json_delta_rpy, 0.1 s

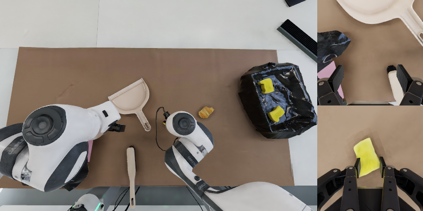R 478 -77 24, 0 0 -100, -83 -56 0, 39. L 472 202 186, -1 1 -100, -19 -98 -1, 85. Camera 474 6 761, 14 -2 -99, 0 -100 2

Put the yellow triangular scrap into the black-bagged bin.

{"right": {"position": {"x": 0.2, "y": -1.6, "z": 11.9}, "rotation": {"roll": -0.1, "pitch": -0.1, "yaw": -0.3}, "grip": 0.00}}
